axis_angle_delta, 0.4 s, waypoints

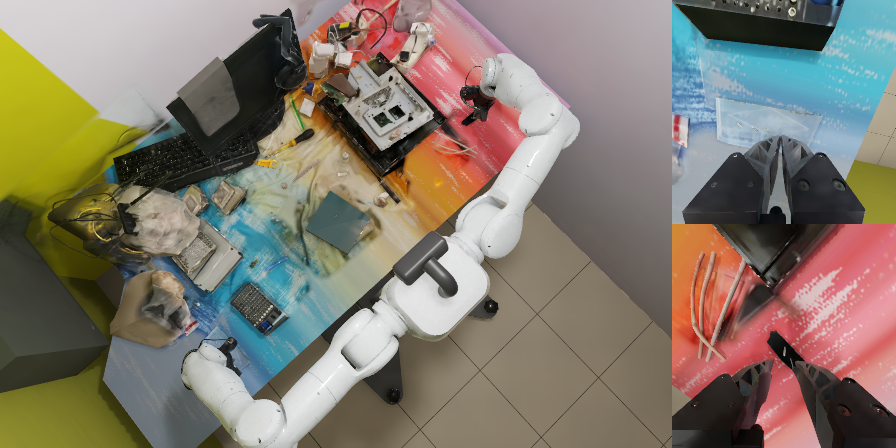R 286 -614 59, 0 0 -100, 70 -71 0, 29. L 219 557 45, 0 0 -100, -97 -23 0, 0. Camera 87 207 1494, 15 -13 -98, -66 -75 -1

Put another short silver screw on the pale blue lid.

right position: 0.0 0.0 0.0; rotation: -0.81 0.03 0.58 0.1; gripper: 3.0
left position: -0.1 0.4 -1.2; rotation: 0.00 -0.02 1.00 2.0; gripper: 0.0
